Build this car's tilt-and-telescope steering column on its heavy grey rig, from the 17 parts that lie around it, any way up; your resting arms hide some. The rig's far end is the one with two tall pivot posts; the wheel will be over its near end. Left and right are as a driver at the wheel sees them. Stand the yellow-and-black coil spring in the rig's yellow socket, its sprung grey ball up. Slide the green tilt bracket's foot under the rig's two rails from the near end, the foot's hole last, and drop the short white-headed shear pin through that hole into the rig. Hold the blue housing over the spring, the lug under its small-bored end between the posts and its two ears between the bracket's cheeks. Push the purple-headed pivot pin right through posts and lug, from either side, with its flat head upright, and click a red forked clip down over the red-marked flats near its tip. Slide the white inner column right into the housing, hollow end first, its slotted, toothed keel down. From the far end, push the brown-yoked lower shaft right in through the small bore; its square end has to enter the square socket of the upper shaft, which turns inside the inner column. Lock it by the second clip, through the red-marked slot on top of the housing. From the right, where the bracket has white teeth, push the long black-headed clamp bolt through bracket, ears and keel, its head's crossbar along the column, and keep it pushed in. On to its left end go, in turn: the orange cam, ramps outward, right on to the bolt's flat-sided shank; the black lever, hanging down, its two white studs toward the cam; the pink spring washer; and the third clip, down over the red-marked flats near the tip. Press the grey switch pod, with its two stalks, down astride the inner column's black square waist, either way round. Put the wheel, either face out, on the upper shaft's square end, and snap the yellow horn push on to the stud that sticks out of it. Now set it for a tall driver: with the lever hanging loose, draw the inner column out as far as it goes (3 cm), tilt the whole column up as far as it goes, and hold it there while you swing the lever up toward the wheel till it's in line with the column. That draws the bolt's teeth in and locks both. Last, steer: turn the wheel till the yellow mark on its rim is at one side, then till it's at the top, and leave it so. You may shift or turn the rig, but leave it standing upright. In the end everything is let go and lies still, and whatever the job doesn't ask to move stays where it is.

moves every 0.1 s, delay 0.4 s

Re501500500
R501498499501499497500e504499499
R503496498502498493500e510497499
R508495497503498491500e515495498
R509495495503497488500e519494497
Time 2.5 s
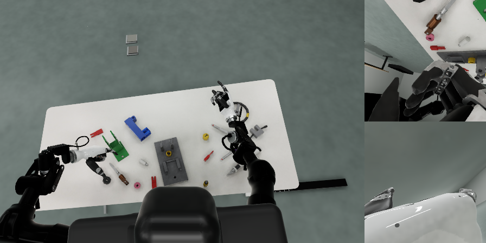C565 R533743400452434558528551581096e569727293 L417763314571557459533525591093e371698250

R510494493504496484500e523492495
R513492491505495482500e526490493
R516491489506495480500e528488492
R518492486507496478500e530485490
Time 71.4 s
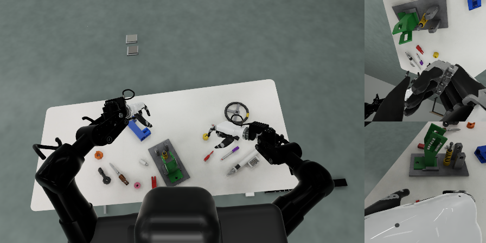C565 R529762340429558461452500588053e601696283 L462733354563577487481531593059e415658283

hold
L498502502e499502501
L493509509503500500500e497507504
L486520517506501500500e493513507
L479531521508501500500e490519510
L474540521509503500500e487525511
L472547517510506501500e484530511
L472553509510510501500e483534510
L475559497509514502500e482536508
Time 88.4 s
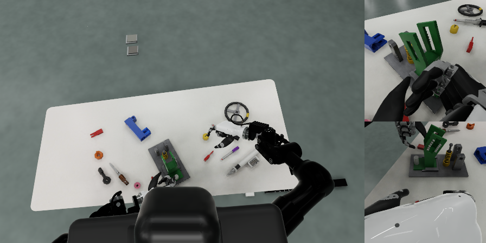C565 R529762340429558461452500588054e600696283 L474783309521560578596505471058e390742230

L491504496498500502500e500498495
L498501498
L500500499
hold
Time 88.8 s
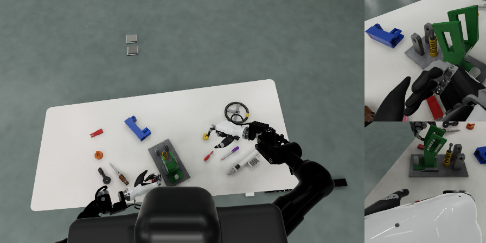C565 R529762340429558461452500588054e600696283 L459785309515565574594514469058e389741225

hold
L495501509500497500500e501502504
L483500533500489498500e505508511
L467498563501479495500e511515522
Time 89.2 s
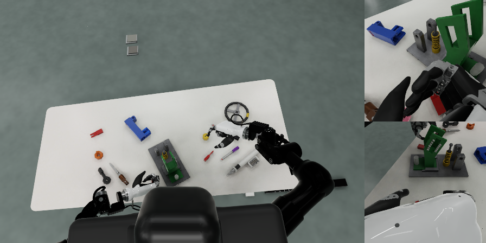C565 R529762340429558461452500588054e600696283 L459785309514565574594514469058e389741225

L455495582501471491500e517519532
L449493589499467487500e521520540
L451493584497466483500e524517545
L459494573496469481500e525512545
L472498558495475481500e524508542
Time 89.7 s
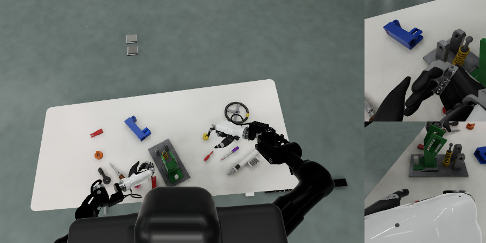C565 R529762340429558461452500588054e600696283 L445786331497566575600507498058e393745232

L484500542495481484500e521504534
L495500524496489490500e514501522
L502499510498497495500e506500510
L502499503
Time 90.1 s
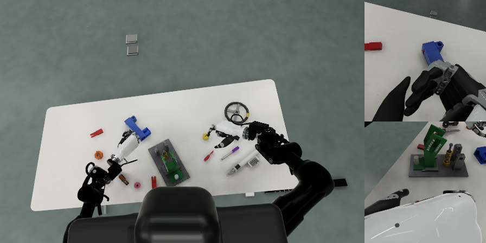C565 R529762340429558461452500588054e600696283 L426785361482574565589484543058e401750247

hold
hold
hold
hold
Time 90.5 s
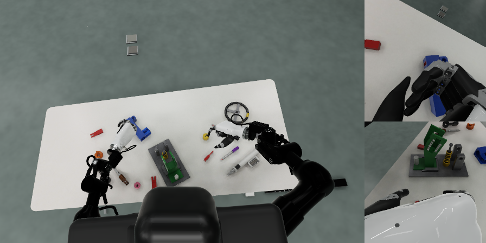C565 R529762340429558461452500588054e600696283 L425785367483578560583478552058e406750254

hold
L504504502
L508508503
L511510503
L511510503e519508502
L508506502e518507501
L513509501
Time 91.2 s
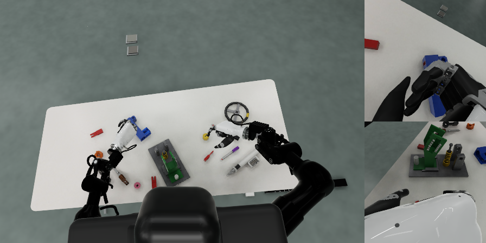C565 R529762340428558461452500588054e600696283 L426787368483578560583478552058e407751255

L509511502
L510510504
L510510504
L506506503
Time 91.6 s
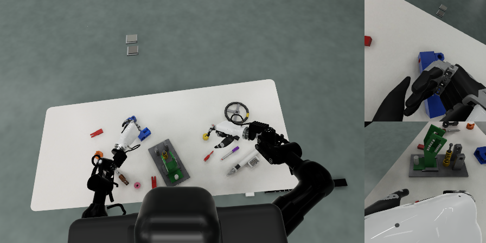C565 R529762340428558461452500588054e600696283 L429790369483578560583478552058e412753256

L502506505
L500508508
L500507507
L499506507
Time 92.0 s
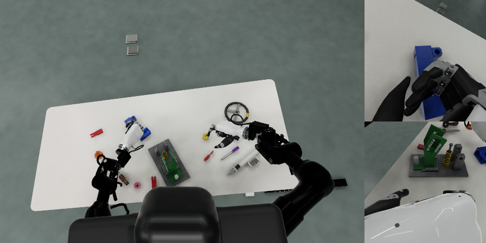C565 R529762340428558461452500588054e600696283 L433794370484578560583478552058e415753258

L499506507
L500504504501500501479
L501501502501500501479
L501501500500500500460
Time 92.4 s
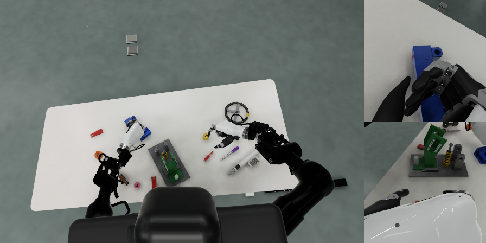C565 R529762340428558461452500588054e600696283 L432797373484578560583478552059e416752261

L500500500500500500462
L500500500500500500468
L500500500500500500468
L500500500500500500468
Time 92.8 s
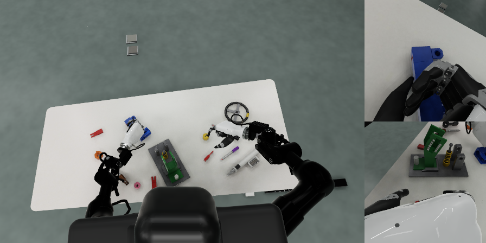C565 R529762340428558461452500588054e600696283 L432798374483578561583478552039e416751263

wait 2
L500489500
L500478500
L498466501
L498461500
L498458500
